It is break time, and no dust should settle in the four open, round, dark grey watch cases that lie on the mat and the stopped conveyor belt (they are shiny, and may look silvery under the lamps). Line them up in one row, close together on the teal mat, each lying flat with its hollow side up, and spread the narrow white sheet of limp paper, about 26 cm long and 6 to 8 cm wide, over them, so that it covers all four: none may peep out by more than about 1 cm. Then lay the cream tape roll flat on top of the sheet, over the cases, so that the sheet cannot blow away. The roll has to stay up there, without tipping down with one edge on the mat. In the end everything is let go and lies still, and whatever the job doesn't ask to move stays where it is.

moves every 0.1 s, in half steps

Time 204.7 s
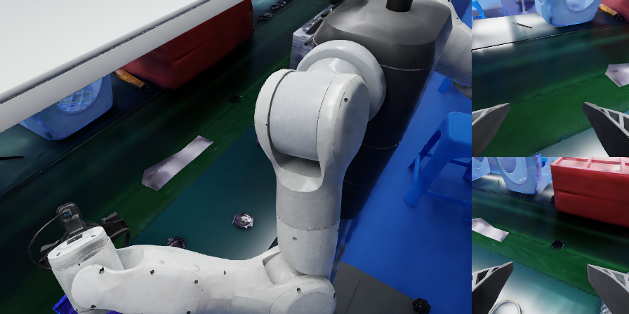C544 R556612500421560513519503598080e645599429 L423645351456560567583499556080e525632317

R487512504500502500500 L513506504499508499500
R474522508500506500500 L525512506494516497500
R442548514501512499500 L555526514489534494500e510470435
R415568521501518499500 L580538523485550493500e510456415
R392580523501518499500 L600554520476560492491
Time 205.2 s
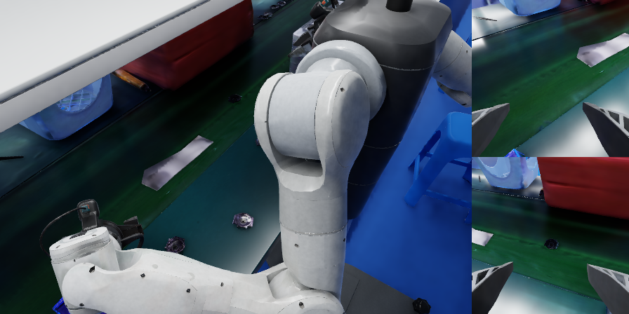C544 R544626504425563522530503595080e640607433 L436650355478567571595500530079e526626305

R385582527503520500500e447556551 L608556523475564494491
R381582529503522500494e437558552 L608552526475564497489e493448432
R383586529501522499494 L607548528475564499494e486442430
R379582533501522501495 L590542519479554501495
R379582536501524501500 L570532516484542501500
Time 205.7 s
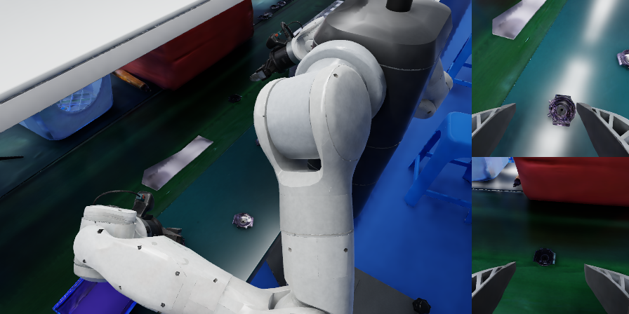C544 R516651512434565538550499587073e622622442 L460661361512580558598501479066e524615292

R390570530500520503500 L538518508492522500500e484462466
R402558525499518504500e406540518 L518508505497510500500e482458464
R436534520500512503500e442520517 L507506496
R463516511500506500500 L506504497
R484504510 L501500501e493480484
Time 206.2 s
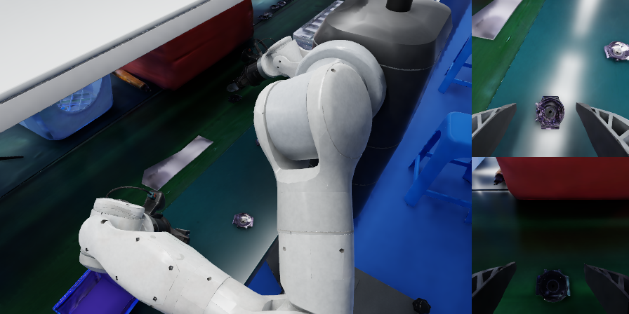C544 R500662516439565545559500581073e604631445 L463663362516582555596500472066e521610287

R492502500 Le492480486
L503502497
hold
hold
hold
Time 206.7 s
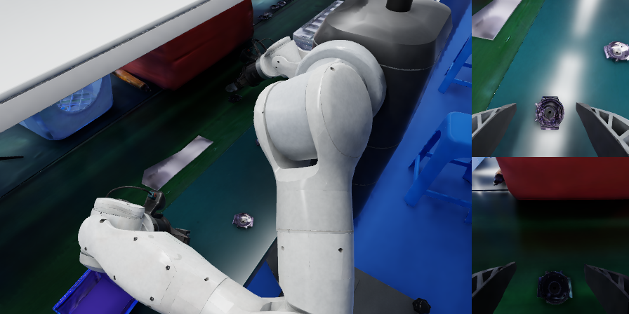C544 R500663516439565546559500580073e604631445 L463663362516582555596500471066e520608286

hold
hold
hold
hold
R503508503 L501508501
R504514504 L504516504
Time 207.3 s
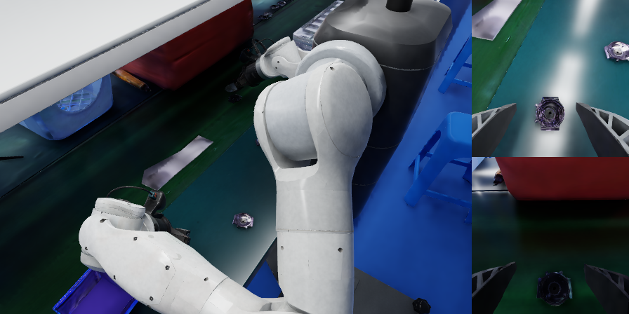C544 R499663517439564546560500580073e604631445 L464664362516582555596500471066e520608285

R507534507 L507534504e490480487
R510550507500502500500 L508548506e488478487
R511560503 L510560499
R507560499e510496504 L506558500
R506546497499500499482e508494509 L500540500500500500484
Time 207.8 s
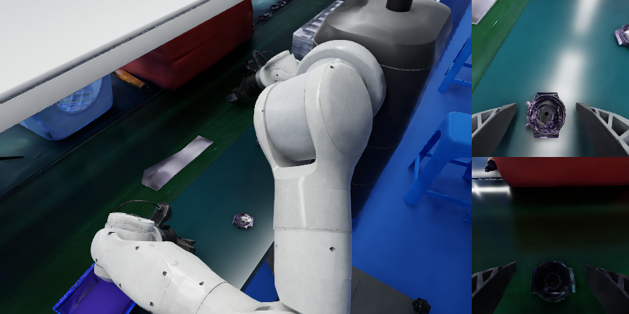C544 R500674518438564546560500580069e605631445 L465675363517582555596500471062e518606284

R508530503500500497482 L500526500500500500484
R504514501500500500475 L499512501500500500475e493496498
R503506500500500500484 L499504501500500500483e493494496
R503502500500500500490 L499500499500500500490
R503502500499500499491 L500502497500498500491
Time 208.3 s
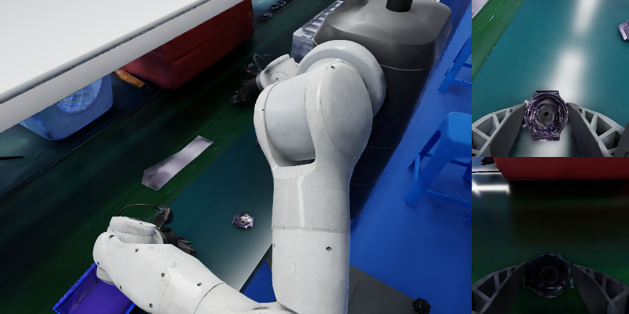C544 R500677518439564546560500580049e605630445 L465678364517582555596500471044e518606284

R503502500499500499491 L499502499500498500491
R503484500 L499482499
R503468500 L499464499
R500454503 L500456500
R499454501 L500456500
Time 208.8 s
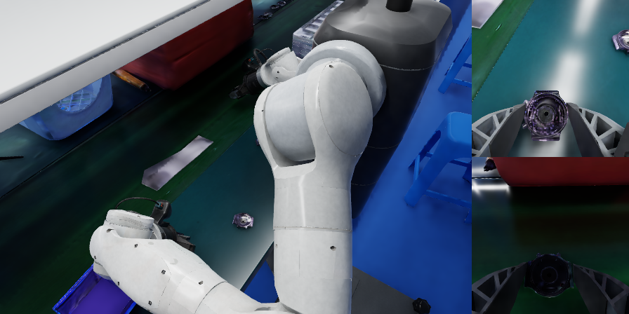C544 R501671518439565546560500580049e605630446 L465671364516582555596500472044e518604283

R499470501 L500474500e493482490
R499486501 L499492499e493486493
R500496503
R500496503
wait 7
R500500483500492500490 L510500516500504500490
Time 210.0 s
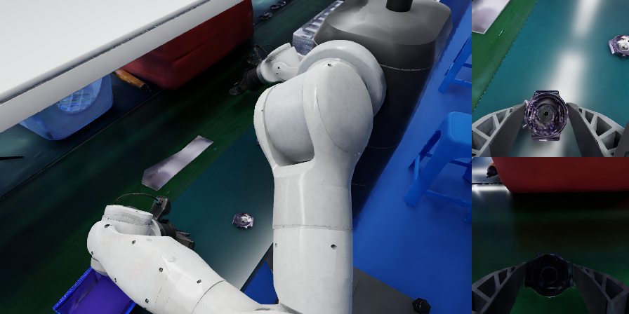C544 R501668517439564546560500580049e607629447 L465669364516582555596500471044e517603282

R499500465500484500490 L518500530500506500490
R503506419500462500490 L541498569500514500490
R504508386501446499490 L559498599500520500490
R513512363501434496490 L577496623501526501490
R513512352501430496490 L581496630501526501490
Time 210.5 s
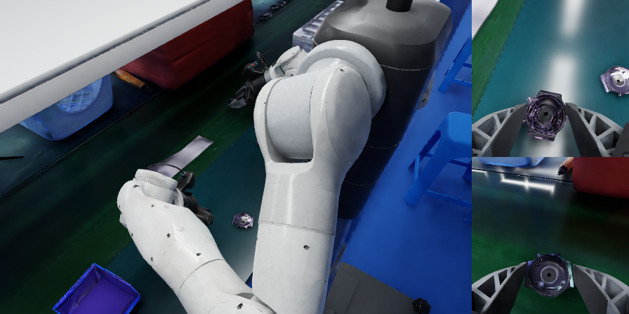C544 R499667492424563516522501598049e619620452 L478670384524583551591500458038e509607288

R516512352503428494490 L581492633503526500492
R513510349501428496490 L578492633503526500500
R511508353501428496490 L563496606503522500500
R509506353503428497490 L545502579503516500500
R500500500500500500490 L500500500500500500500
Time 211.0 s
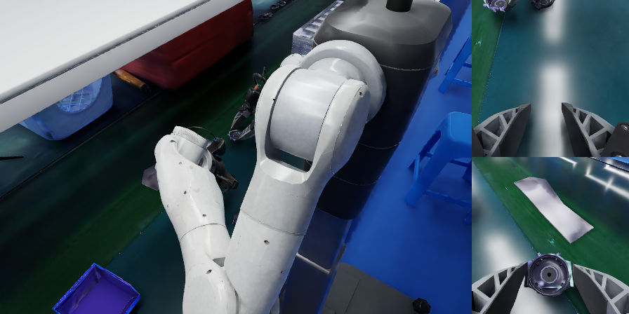C544 R500668458428564474467501594049e623609464 L493670408532582548583500444034e499619304

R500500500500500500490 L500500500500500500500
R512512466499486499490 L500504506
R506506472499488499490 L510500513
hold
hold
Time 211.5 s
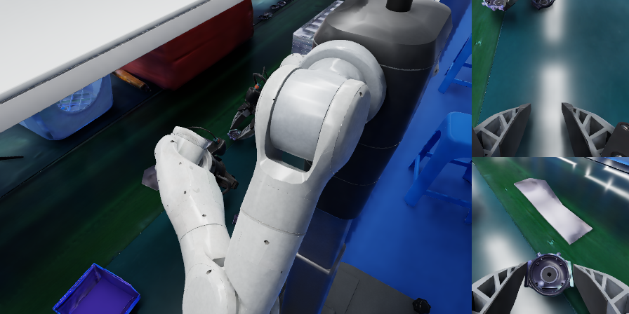C544 R501669456429564472464501593049e623609465 L493670408532582547583500444034e499619303

hold
R501504499
R502502482500492500490 L493496484500496500500
R501500466500484500490 L485494470500492500500
R499498429501464501490 L466486430500480500517
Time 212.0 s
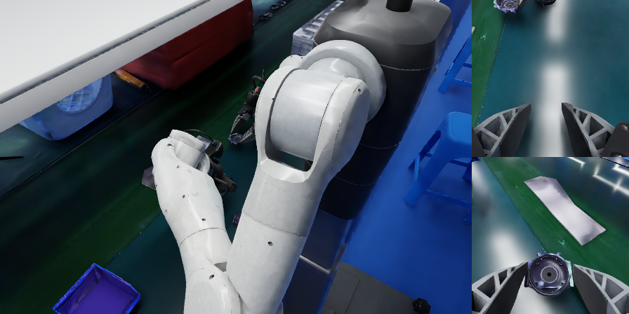C544 R502670450432565465455502589049e621609466 L490669404530582549586500448037e502616299

R496496398501448501490 L451480400500472500517
R492498388503440503490 L444482384497470500523
R488498389504440504490 L449482386497470500515
R483504416503456506490 L465488417497478500509
R483510442500470506490 L481494449497486500500
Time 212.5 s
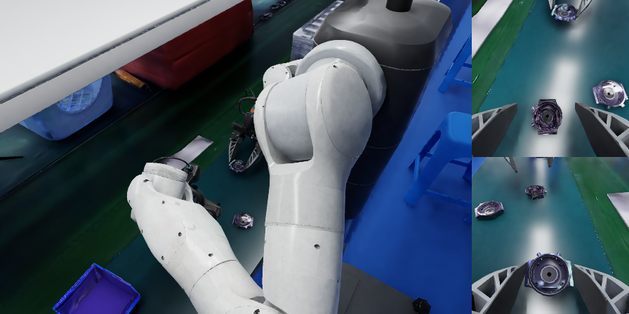C544 R503672424455565439420500559049e609614470 L479664381518582554595500469064e514603283

R489520471500486503490 L495496480
R490522490 L500498494
R493518498
R497512497
R497504497499498501516
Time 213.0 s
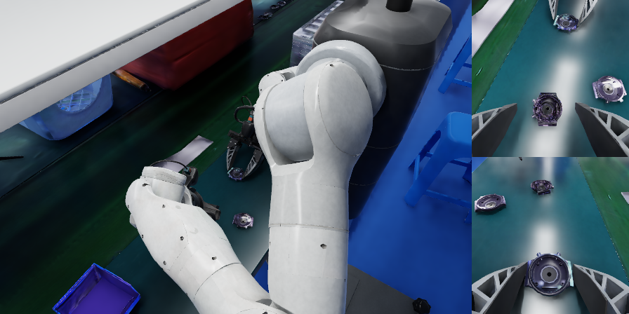C544 R502677422457565437417500556051e606617469 L478664379517582554595500470064e516603283

R499502499499498501516e499508490
R499500499500500500511e500508492
R499500496
R500500494
R500500494
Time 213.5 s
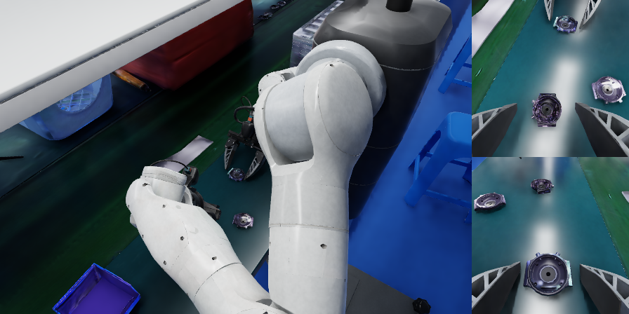C544 R501677422457565437417500556064e606617468 L478664379517582554595500470064e516603282

hold
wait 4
R500488500 L500508503
R499476501 L501514507
R505452509500504500500 L501532513
R511434517501508499500 L501546516
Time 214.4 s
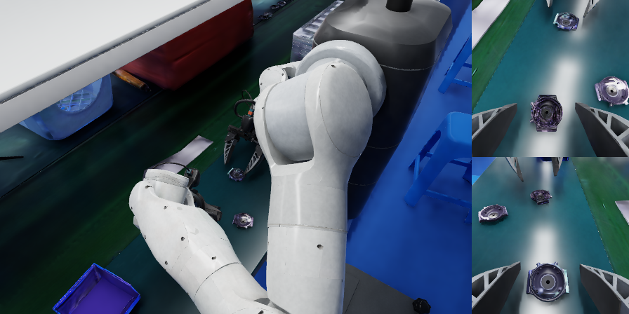C544 R501669422456564438419500558064e609615469 L479668381517582554595500470064e515604284

R532446544509526495500 L501552510
R548466570513542490500 L500552506
R576494585513554482500 L499538501500500500485
R589510592512562478500e604432467 L499526501500500500485
R597520587508560473500e594448445 L497512500500500500475
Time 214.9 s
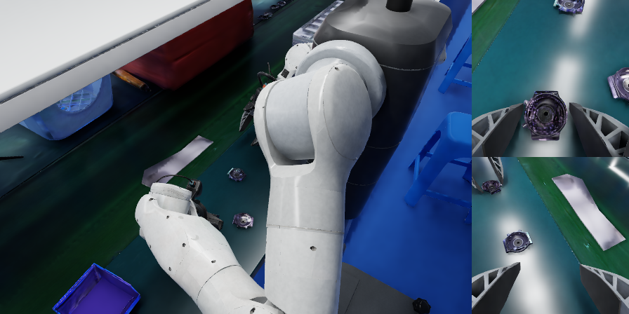C544 R510661443440573467448496585064e626602468 L479677382517582554595500470051e515607286

R595520578502560473500 L497504500500500500483
R572516558500548480500 L497484500500500500490
R552512539497536486500 L497466500500500500491
R526508519496518493500 L497456500500500503491
R510502504499506499500 L499456499
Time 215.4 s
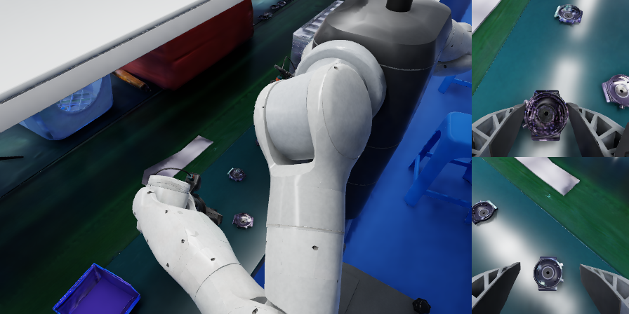C544 R525663458444582491482499598064e637599455 L479672382517582555595500470044e515606285

L499474499
Re500490508 L499492499
Re500490511
hold
hold
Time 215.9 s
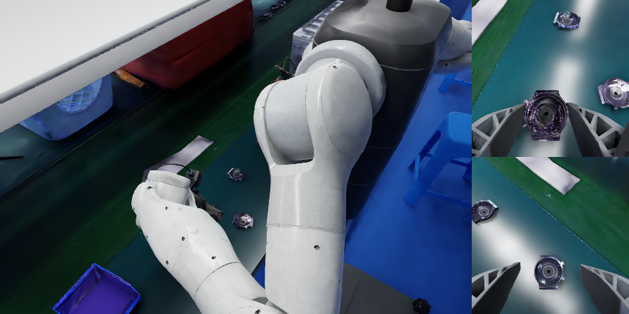C544 R525664458444582491483499599064e638598456 L479669382517582555595500470044e514605285

hold
R497508500 L507502516500506500490
R494514500 L514502531500510500490
R491532503 L534500570500520500490
R487544504500502500500 L550498601500530500490
R491550505 L554500614503534500490
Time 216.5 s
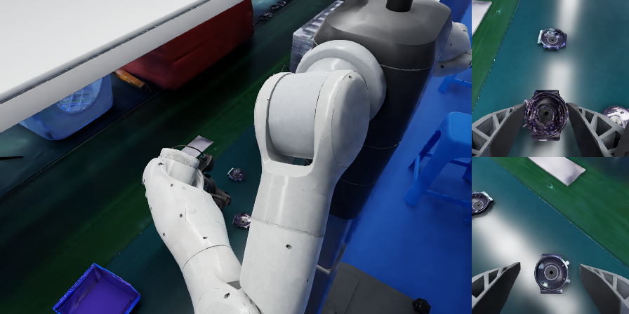C544 R524671457444582490483500599064e636600457 L487670397526582550589499455044e505611293

R491548505e487510510 L549504614503532500490
R496536504501502501484e491504508 L534516581501520501490
R500522506501500501484 L517522550501512501490
R499510504500500500476 L507530519
R500506503501502499484 L501532507
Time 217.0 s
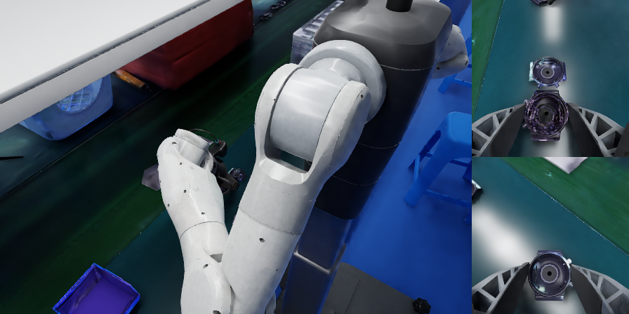C544 R523677457444582491483500599044e634601458 L494675411532582547582500443044e498620306

R500484503500500500490 L499526501
R500464503500500500490 L503518500
R501458499500500500490 L503508500500500500516
R501458496 L503506500500500500516
R503476497 L500504500500500500512
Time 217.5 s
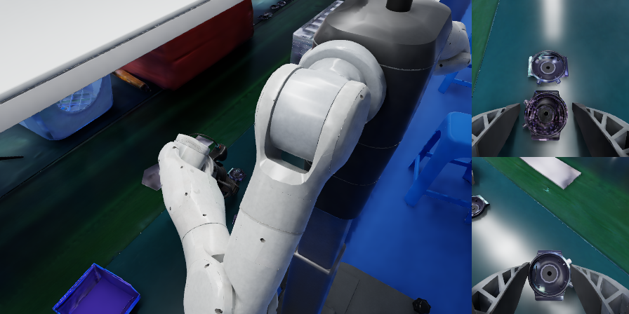C544 R523670458443582491484499599043e635599458 L494677411532582547582500443057e499621307

R503494497e500490511
R503502497e498492510
hold
hold
hold
R496500490500492500490 L500488500
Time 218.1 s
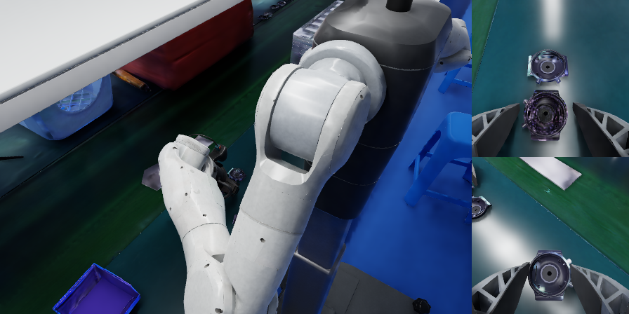C544 R523669457443582490483500599043e635598461 L494678411533582547582500443058e499620306

R490500481500484500490 L500476500
R475498466501462499490 L502448493503498500500
R463498453503446500490 L503430483503496500500
R450492454506436503490 L519442445506486497506
R443490452506432506490 L533460413510478496505
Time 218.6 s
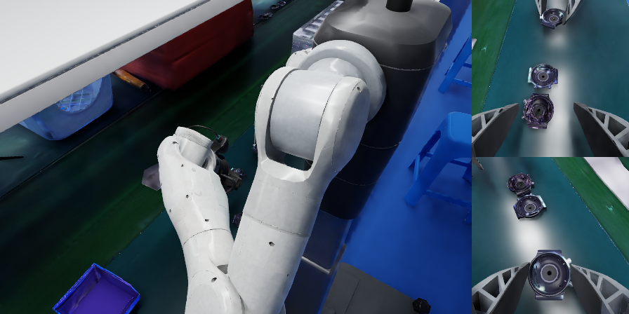C544 R520671443453583468449504586043e625597472 L495666407531580551585501448061e501616300

R436488462507436507490 L546486381507472493510
R433490465505444509490 L552498369509470492508
R444500476503464509490 L546506386504476493506
R459512489501482507490 L537506406503478494500e627412453
R482524495500492503490 L522504448499488496500
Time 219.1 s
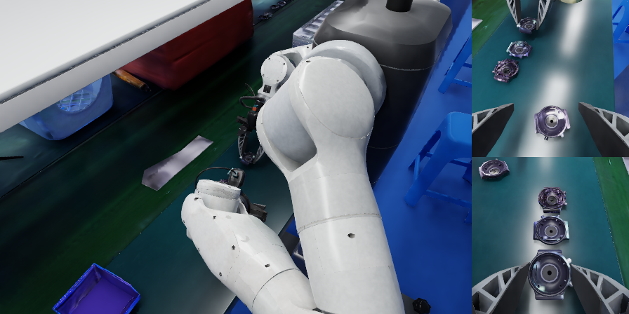C544 R510674433468582453418500557043e607607477 L505664381521574563595500468071e531594277

R490528498 L507502482
R494520500
R496514501
R497508500500500500516
R499504501500500500516
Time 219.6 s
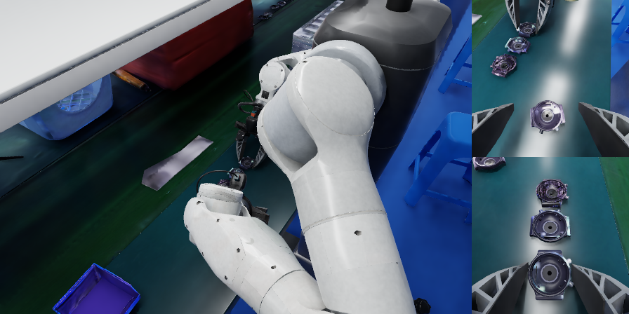C544 R510677433468582453417500556052e606609476 L505664380521575563595500469071e534592277

R497500500500500500512
hold
hold
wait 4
L501506504
L503514506
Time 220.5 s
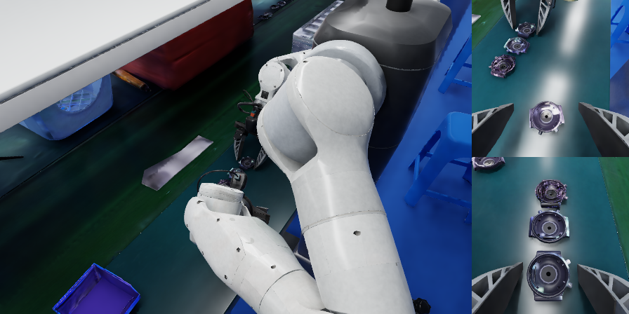C544 R509677433468582453417500556058e606609476 L505665380521575563595500468071e533593277

L500532508
L500546511
L500552508
L500550506
L499538501500500500485
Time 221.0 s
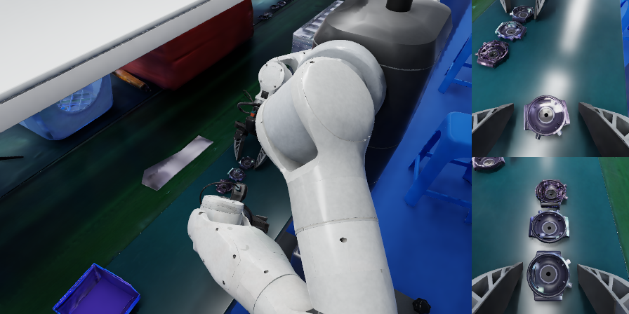C544 R509677433468582453417500556058e606609476 L506675382521575563595500468068e531597279

L499524501503500500485
L499512501501500501475
L497506500500500500483
L499500501500500500490
L499500501500500500490
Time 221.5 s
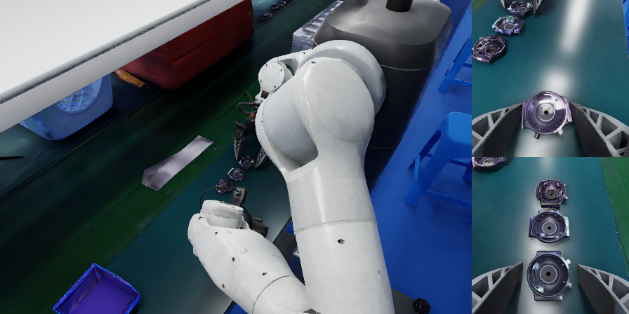C544 R509677433468582453417500556058e606609476 L505678382522574563595500468051e531598279

L499500501500500500490
L499482501
L500466500
L500456500
L501456499
L500474500
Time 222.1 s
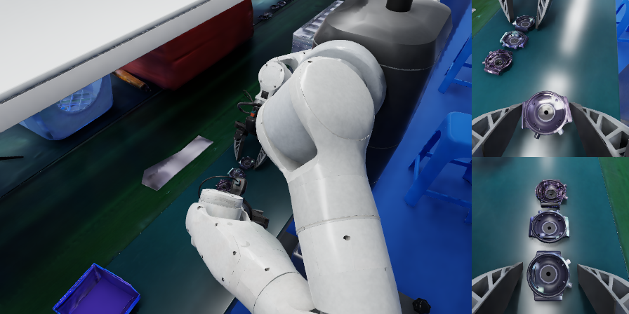C544 R509677433468582453417500556058e606609476 L505669382522574563595500468051e531596278

L500492500
hold
hold
L488500511500508500490
L474500522500516500490
L438500551501536501490
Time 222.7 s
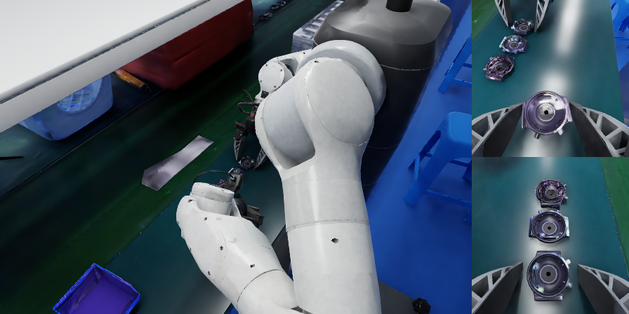C544 R509677433468582453417500556058e606609476 L503669385529574561591498459051e523599281

L412500573501552501490
L398502576501552507490
L407504573501548504490e372564612
L432514554501530504490
L461522532503512506490
